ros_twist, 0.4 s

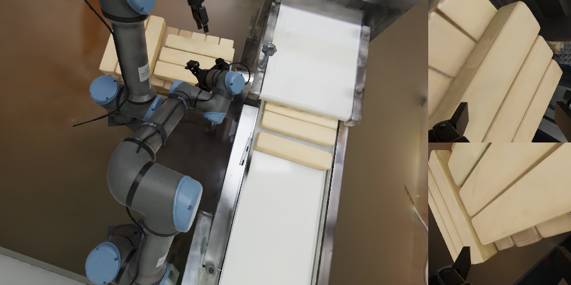R 333 408 105, -50 51 -70, 41 -57 -71, 87. L 408 641 106, 22 -59 -78, 27 -73 63, 88. Camera 343 -76 969, 7 19 -98, 99 -9 6

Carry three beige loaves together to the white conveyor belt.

right_twist: {linear: {x: -0.005, y: 0.011, z: -0.048}, angular: {x: 0.00, y: 0.00, z: 0.00}}
right_gripper: {position: 0.087}
left_twist: {linear: {x: 0.003, y: 0.002, z: -0.055}, angular: {x: 0.00, y: 0.00, z: 0.00}}
left_gripper: {position: 0.088}
